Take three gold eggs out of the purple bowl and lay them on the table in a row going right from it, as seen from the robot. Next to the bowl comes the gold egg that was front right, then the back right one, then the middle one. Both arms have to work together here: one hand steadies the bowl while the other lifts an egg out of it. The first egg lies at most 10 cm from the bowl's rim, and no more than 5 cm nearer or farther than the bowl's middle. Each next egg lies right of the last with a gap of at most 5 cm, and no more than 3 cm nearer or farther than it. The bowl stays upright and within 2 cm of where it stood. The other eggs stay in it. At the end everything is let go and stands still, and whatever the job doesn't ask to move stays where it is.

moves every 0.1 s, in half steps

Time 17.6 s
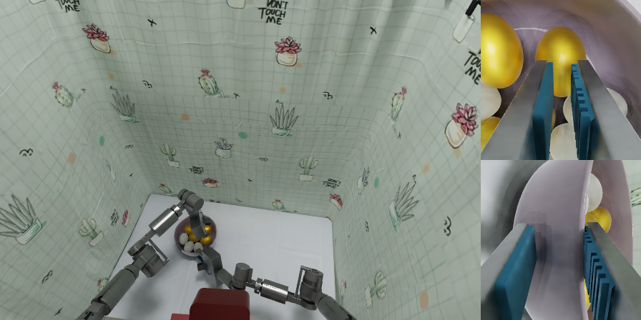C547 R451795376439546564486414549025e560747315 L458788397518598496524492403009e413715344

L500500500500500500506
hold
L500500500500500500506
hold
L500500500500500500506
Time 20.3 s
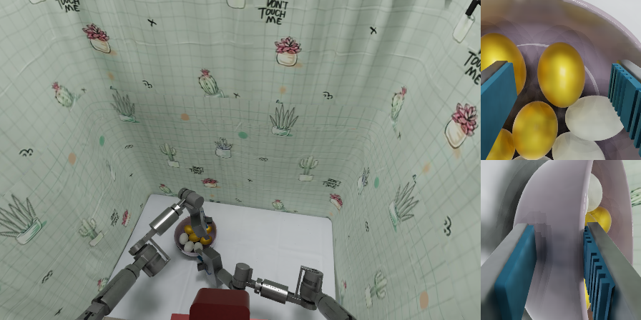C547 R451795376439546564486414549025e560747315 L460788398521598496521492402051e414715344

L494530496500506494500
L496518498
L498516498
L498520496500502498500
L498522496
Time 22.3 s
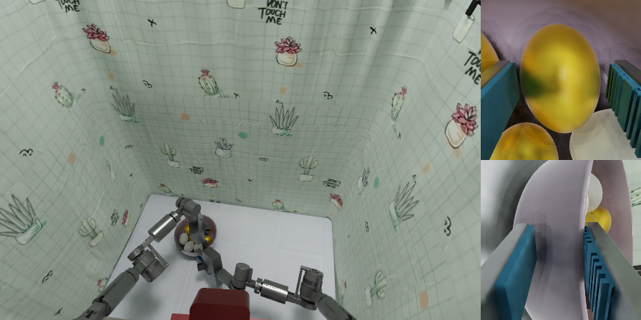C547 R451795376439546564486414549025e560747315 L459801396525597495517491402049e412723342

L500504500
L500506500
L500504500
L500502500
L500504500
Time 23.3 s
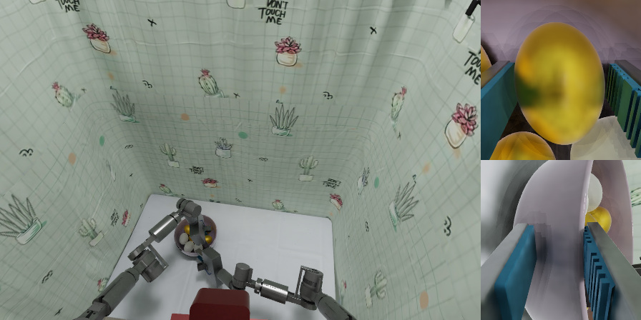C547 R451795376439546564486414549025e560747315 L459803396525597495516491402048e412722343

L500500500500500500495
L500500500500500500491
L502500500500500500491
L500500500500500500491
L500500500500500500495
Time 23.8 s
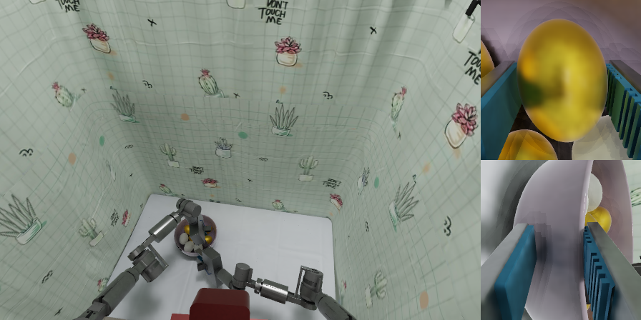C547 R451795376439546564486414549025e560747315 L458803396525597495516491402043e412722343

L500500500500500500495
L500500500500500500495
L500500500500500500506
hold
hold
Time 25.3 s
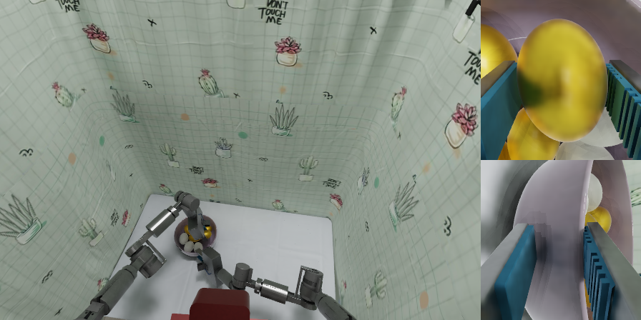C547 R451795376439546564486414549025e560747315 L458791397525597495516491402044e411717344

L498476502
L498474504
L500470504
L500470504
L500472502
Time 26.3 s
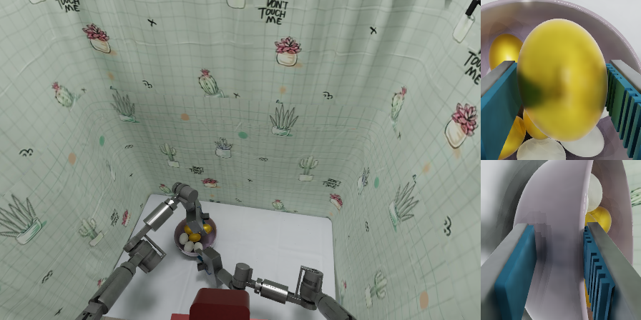C547 R451795376439546564486414549025e560747315 L458779398525597496516491402044e411710345

hold
hold
hold
L506502502502498502500e502504500
L522508501504494504500e514510497
L546516497506490508500e532514492
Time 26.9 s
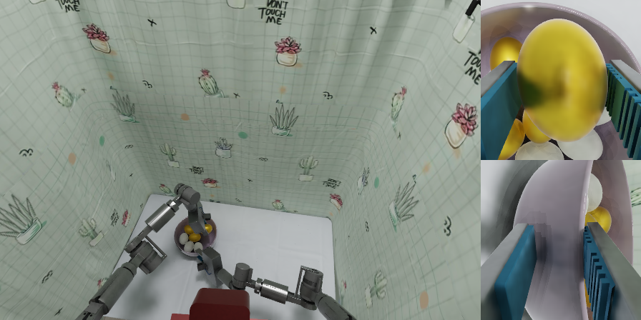C547 R451795376439546564486414549025e560747315 L461780398523597498520493402044e413712345

L566518494508484508500e545516489
L578516493510482505500e549520485
L584512491512484503500e551518483
L584504489512484501500e547516483
L568500490510488499500e537512486
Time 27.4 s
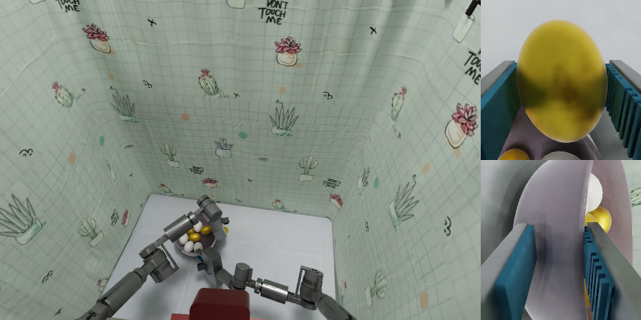C547 R451795376439546564486414549025e560747315 L481783396519598511536503407044e424716341

L544498493508494500500e521508491
L518498497e508504496
hold
hold
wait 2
L500512500
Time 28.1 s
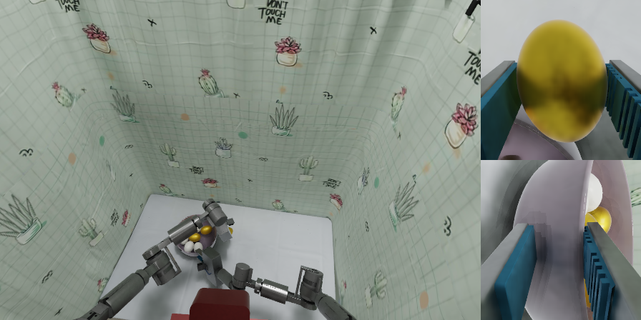C547 R451795376439546564486414549025e560747315 L485783396519597514538506408044e427717340

L500524500
L500530500
L500530500
L500528500
L500528500
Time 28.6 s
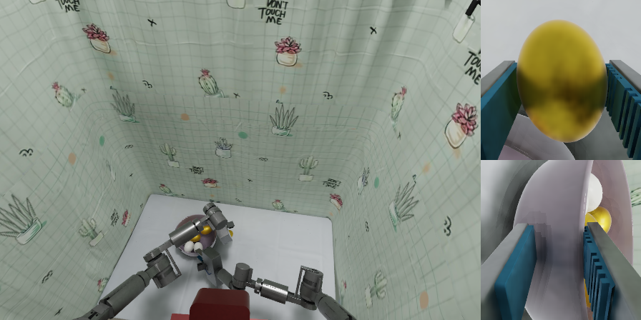C547 R451795376439546564486414549025e560747315 L485790396519597514538506408044e427721339

L500526500
L500526500
L500526500
L500528498
L500528500
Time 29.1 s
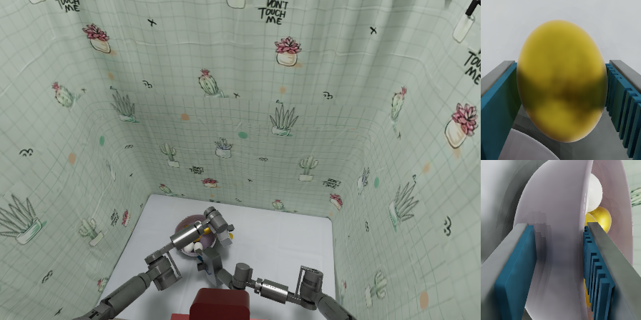C547 R451795376439546564486414549025e560747315 L485797396519597514538506408044e427723338

L500530500498500498500
L500528500
L500524498
L502520500
L500520500
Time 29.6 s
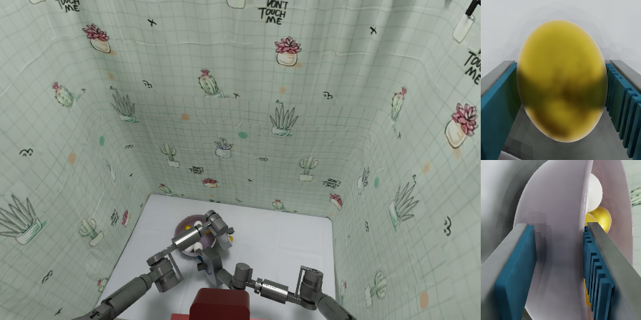C547 R451795376439546564486414549025e560747315 L485804396519597513538505408044e429724337

L500510500500500500514
L500502500500500500513
hold
hold
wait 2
L500488498
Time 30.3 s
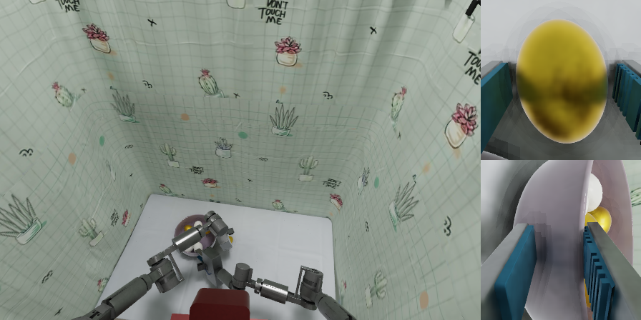C547 R451795376439546564486414549025e560747315 L485804396520597513538505408057e429724337

L500478498
L500474500
L500472500
L502470498
L500484498
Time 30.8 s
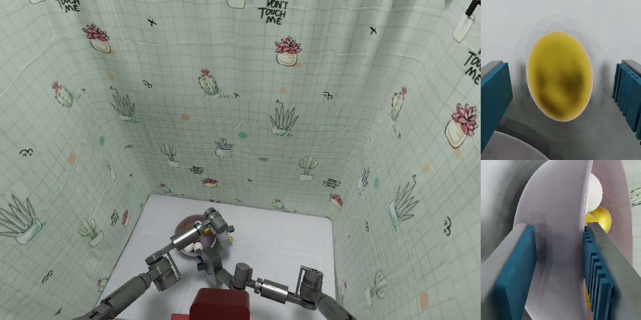C547 R451795376439546564486414549025e560747315 L486797395520597513538505407057e427723338

L500484500
L500476500
L500470500
L500472498
L502472498
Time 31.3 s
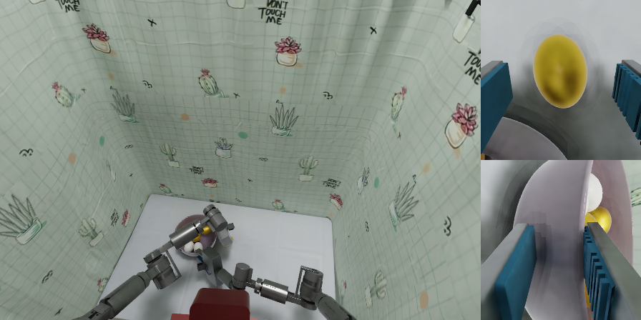C547 R451795376439546564486414549025e560747315 L485791395519597513538505407057e426722339

L500472500
L500474500
L500486500
L500496500
hold
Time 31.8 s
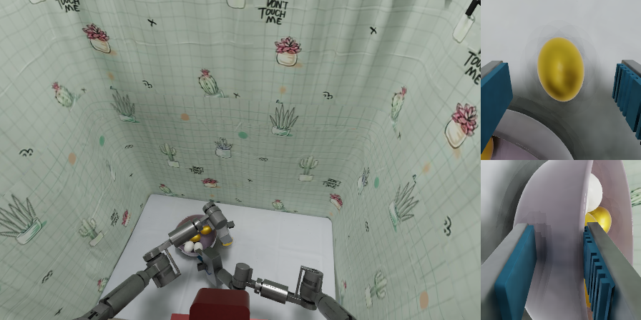C547 R451795376439546564486414549025e560747315 L486787395519597513538505407057e425720340

hold
L486498509502502500500e486506503
L450488529506508496500e449516511
L405478550510512493500e407526517
L377470555514514495500e387526515
L382466545516514497500e392520506
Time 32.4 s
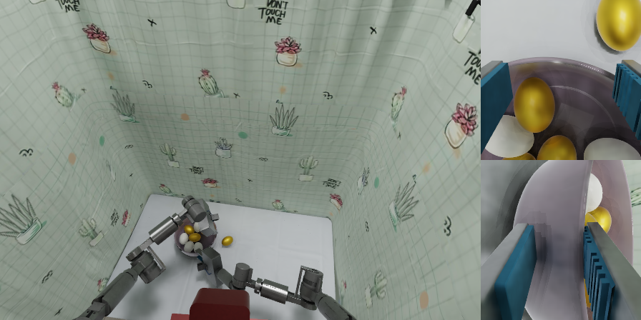C547 R451795376439546564486414549025e560747315 L466781405525595520528512405057e409724342

L415476527512510499500e426514500
L463492510e470506500
L492500500
hold
hold
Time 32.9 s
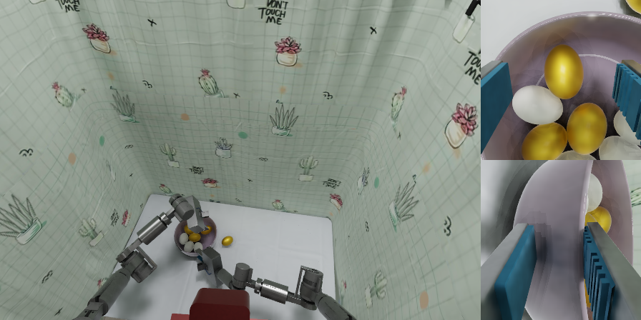C547 R451795376439546564486414549025e560747315 L458779407526594522526516405057e400726342

hold
L500512502500498500495
L500524502500498500495
L498528502500498498494
L498528504500498498495
L498530504
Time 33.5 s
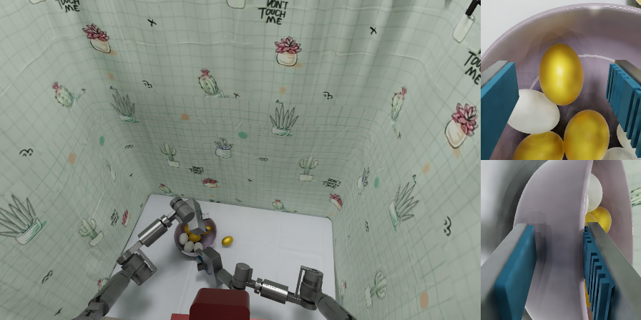C547 R451795376439546564486414549025e560747315 L458785408526594522527515405049e400729341

L498528504
L498528502
L500518502500498498500
L500518502
L498520502
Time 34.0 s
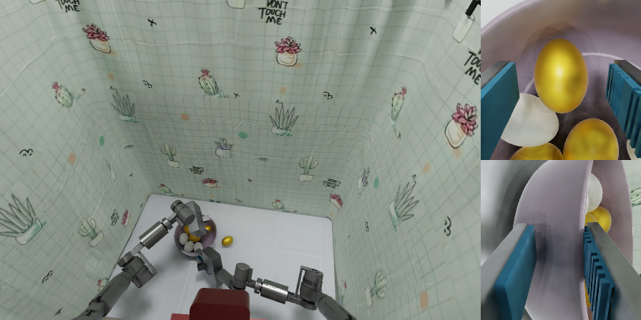C547 R451795376439546564486414549025e560747315 L458791408527594523528515405049e400731340

L498522502
L498520504
L500518502
L500516502
L500514502
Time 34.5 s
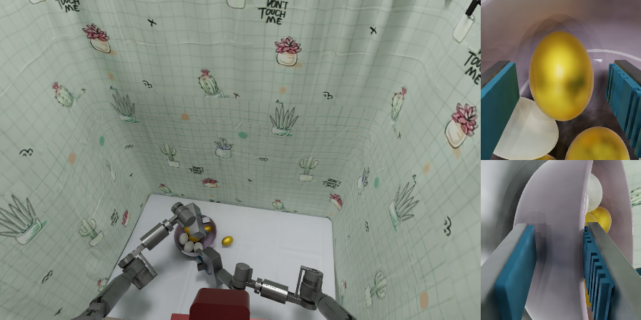C547 R451795376439546564486414549025e560747315 L458796409527594523528515405049e401733340

L500512502
L500510502
L500510500500498500500
L500510500
L498508502
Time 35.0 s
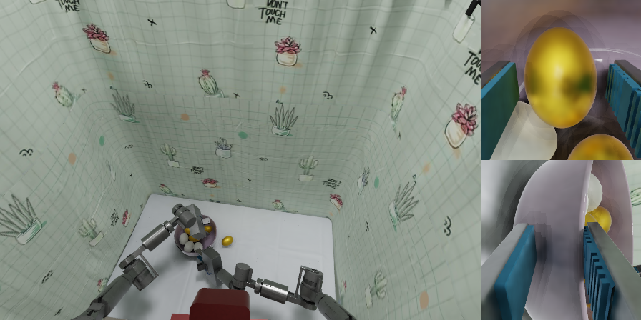C547 R451795376439546564486414549025e560747315 L457799410527594523529515405049e401734339

L500506502
L500506500
L500506500
L500506502
L500504502
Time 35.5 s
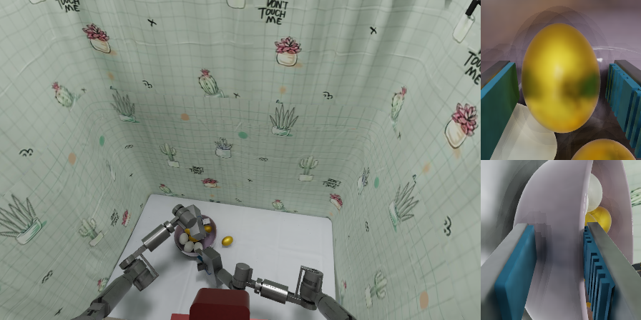C547 R451795376439546564486414549025e560747315 L457800410527594523529515406049e402734339

L500504500
L500504500
L500506500
L498506502
L498504502
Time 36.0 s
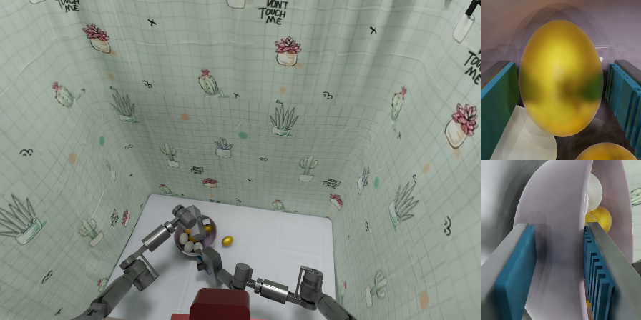C547 R451795376439546564486414549025e560747315 L457802410527594523529515406049e402734339

L500504500
L500504500
L500506500
L500506500
L500502500500500500495
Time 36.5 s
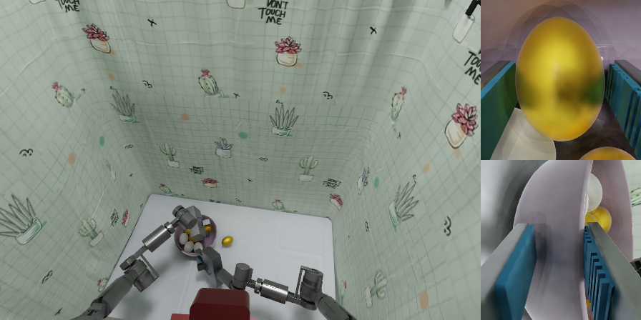C547 R451795376439546564486414549025e560747315 L457803410527594523529515406048e402735339

L500500502500500500495
L500500500500500500491
L500500500500500500491
L500500500500500500491
L500500500500500500495
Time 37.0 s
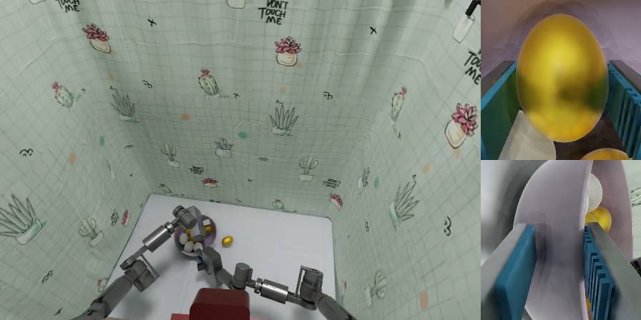C547 R451795376439546564486414549025e560747315 L457803410527594523529515405043e402735339

L500500500500500500495
L500500500500500500495
L500500500500500500506
hold
hold
L500492500
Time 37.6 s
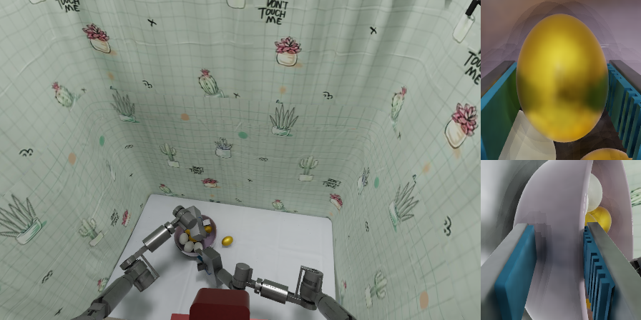C547 R451795376439546564486414549025e560747315 L457803410527594523529515405043e402735339

L500484498
L502476498
L502474496
L502472496
L500472496
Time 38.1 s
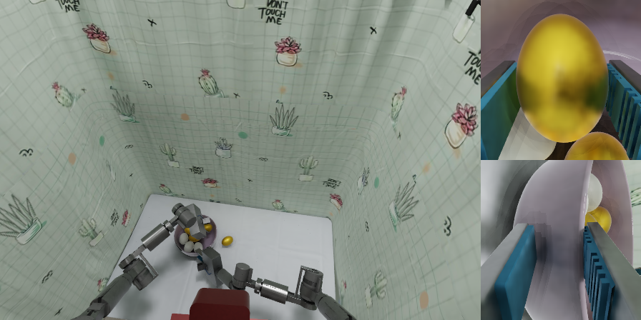C547 R451795376439546564486414549025e560747315 L458797409527594523529515405043e401733340

L500472498
L500472498
L500478498
L500478498
L502474496
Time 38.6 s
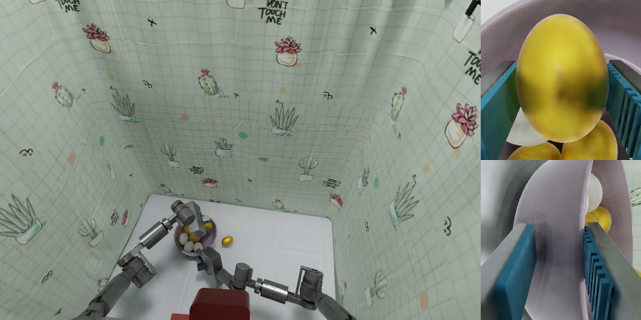C547 R451795376439546564486414549025e560747315 L458790408527594523529515405043e400731341

L502472496
L500472496
L500472498
L502472498
L502478498
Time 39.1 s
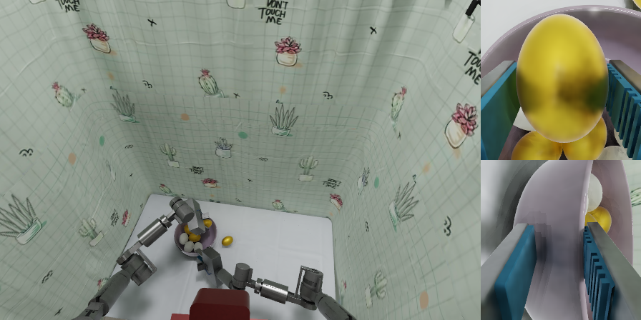C547 R451795376439546564486414549025e560747315 L458783407526594523529515405043e400728342

L500478496
L502474496
L502472498
L500472498
L500472496
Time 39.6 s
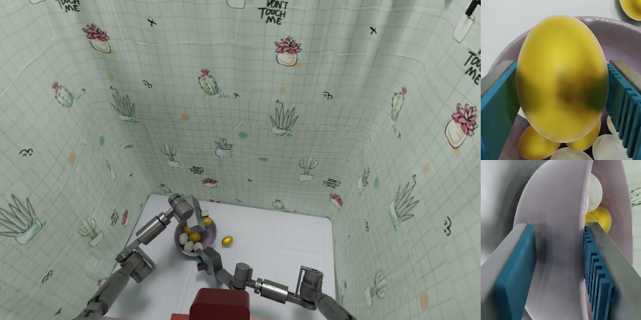C547 R451795376439546564486414549025e560747315 L458776406526594523529515405043e400726343

L502472496
L502478498
L500490500
hold
hold
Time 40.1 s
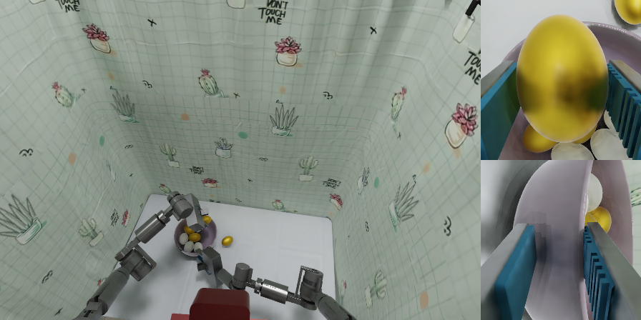C547 R451795376439546564486414549025e560747315 L458773406526594523529515405043e401724343

hold
L512506497498498498500e508500500
L542524494496490496500e526502498
L579544487492482494500e550504497
L609558478492478492500e570504494
L624562471492476492500e581504487
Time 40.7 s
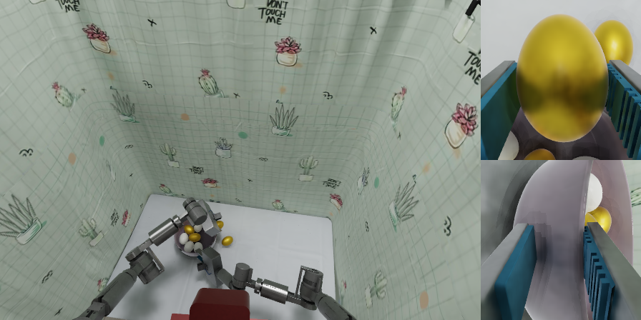C547 R451795376439546564486414549025e560747315 L477782403528594521544507410043e411725342

L628562464494476492500e587500483
L624550465498476492500e583496479
L606538468500478492500e573494478
L583526473500484494500e557494481
L549514483500492496500e537494488
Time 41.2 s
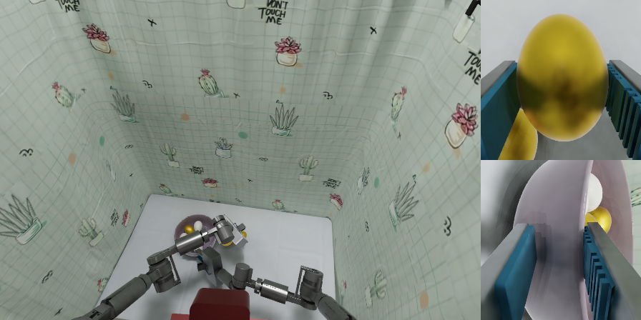C547 R451795376439546564486414549025e560747315 L503793395530592524561502420043e429724337

L520504493e514498495
hold
hold
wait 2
L500512502
L500524502
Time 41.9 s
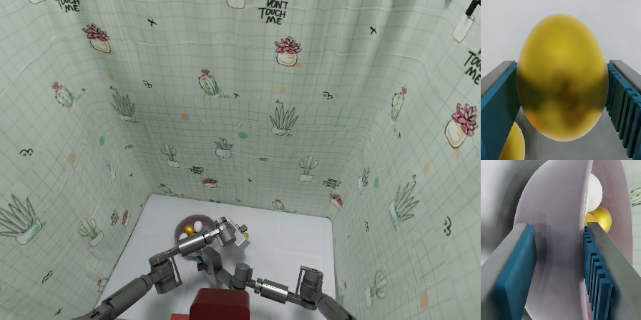C547 R451795376439546564486414549025e560747315 L504795395530592525562501421043e431724336

L500528500
L502528498e513522485
L502528498e513520485
L502530498
L500524500
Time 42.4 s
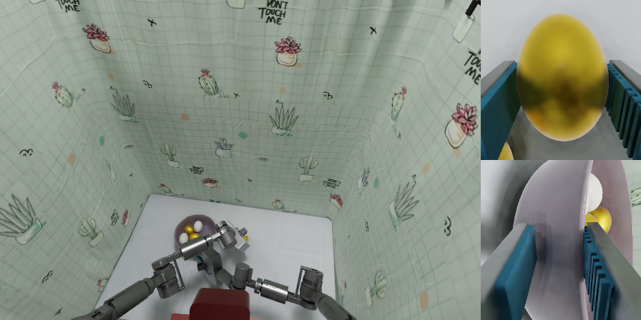C547 R451795376439546564486414549025e560747315 L504803395530592525562501421043e433727334

L500518500
L500510500500500502514
L500504500500500502512
Le500506498
Le498512496
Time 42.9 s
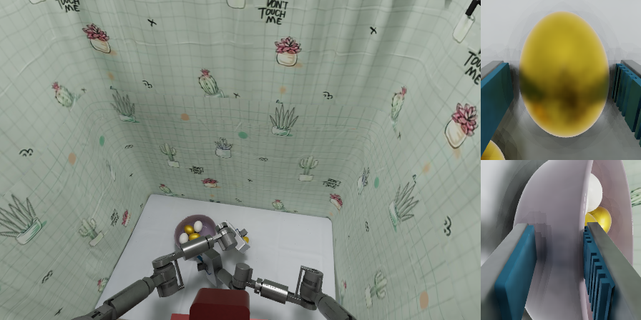C547 R451795376439546564486414549025e560747315 L504805395529592525561502421056e433726335

Le498510496
Le498510496
L500488500e496512496
L500476500e496514496
L500472500e496512498
L500472500e496508498
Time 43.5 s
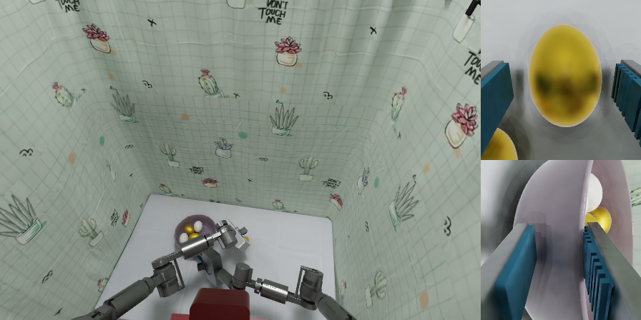C547 R451795376439546564486414549025e560747315 L504800395529592525561502421056e433726335

L500472500
L500484500
L500484500500500500513
L500476500500500500513e498504500
L500470500500500498505e498502500
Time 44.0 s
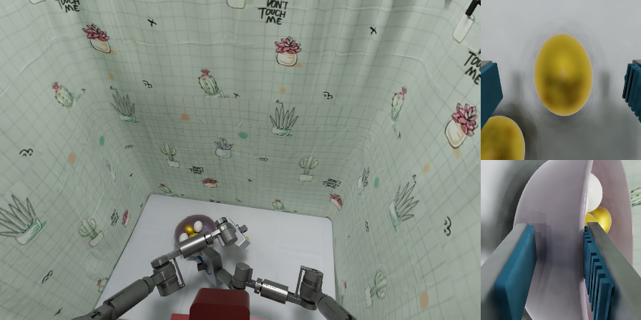C547 R451795376439546564486414549025e560747315 L505794394530592525561502421068e432725335

L500472500
L500476500
L500476500
L500472500
L500472500
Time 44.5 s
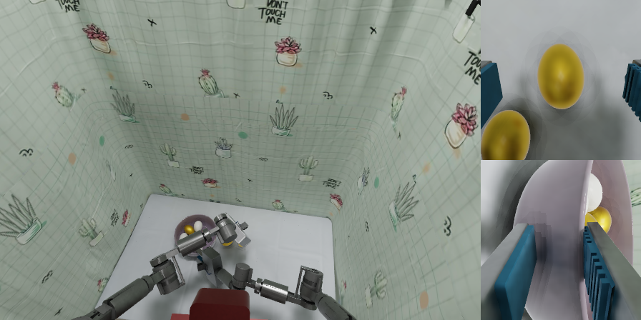C547 R451795376439546564486414549025e560747315 L505787394530592525561502421068e432724336

L500472500
L500476500
L500488500
hold
hold
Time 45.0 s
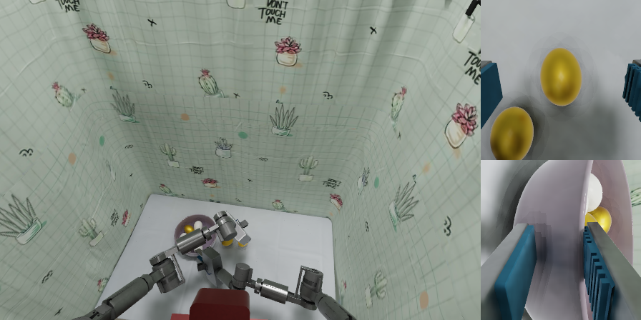C547 R451795376439546564486414549025e560747315 L505783394530592525561502421068e431722337

hold
L486500505498494502500e496500502
L449506513492478502500e478506507
L403510524484458503500e455514515
L362510532478442503500e439516518
L338504532478434503500e425518518
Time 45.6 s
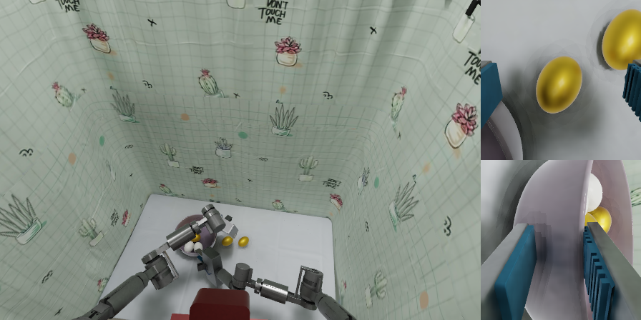C547 R451795376439546564486414549025e560747315 L482785399520596521585494447068e422724339

L325500526478430505500e419516515
L327494518480430505500e420514511
L344488509486436505500e428512506
L376488503490450505500e442510503
L424492500494472502500e464504500
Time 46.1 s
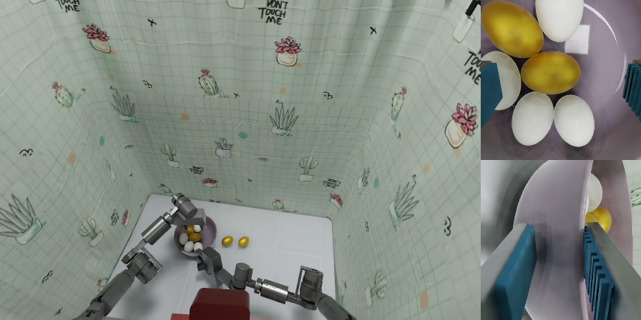C547 R451795376439546564486414549025e560747315 L444783403506599515600494500068e405727342

L472496500498490500500e486502501
L496500500
hold
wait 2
L506510496
L510520491500496502500
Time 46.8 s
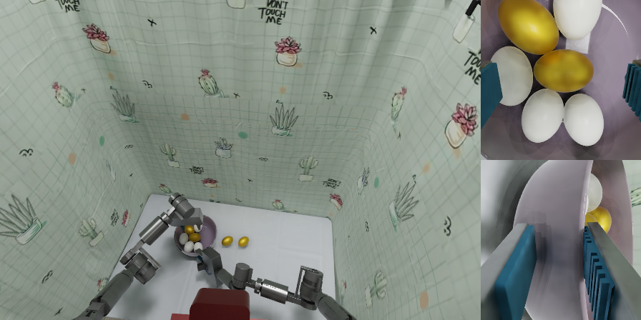C547 R451795376439546564486414549025e560747315 L442784402505599514600494504068e404728341

L511524489
L512524491
L510520491500498500500
L508522494
L506526496
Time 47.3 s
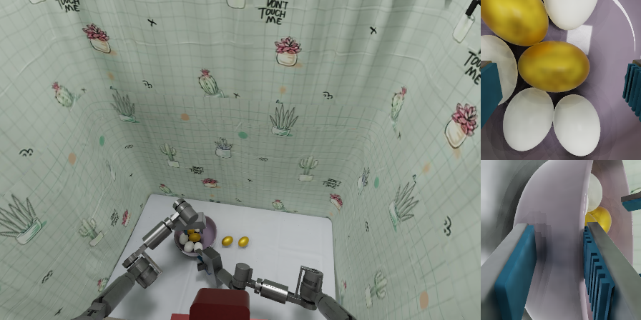C547 R451795376439546564486414549025e560747315 L445790400505599515600494505068e405732340

L506526498498498500500
L504522498
L504520498
L504512498
L502510500
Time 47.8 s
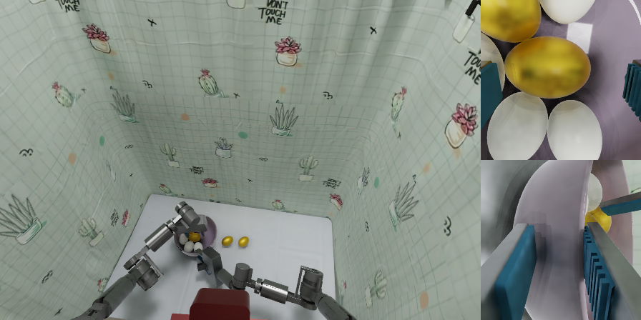C547 R451795376439546564486414549025e560747315 L446794400505599514600494506068e406734339

L500514500
L500516500
L506512500
L508508502
L506504502e496492504
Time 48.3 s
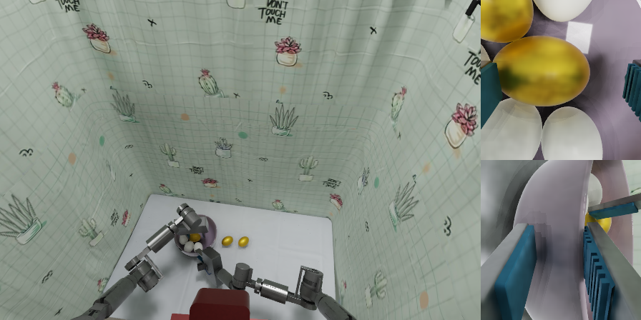C547 R451795376439546564486414549025e560747315 L447798400505599514600494507068e406735339

L502506500
L502508500
L500508500
L500508500
L502508500
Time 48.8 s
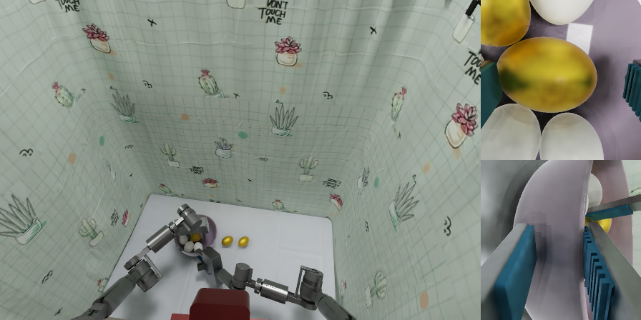C547 R451795376439546564486414549025e560747315 L447799400504599514600495507069e406735339

L502508500
L500506500
L500506500
L500506500
L500504500
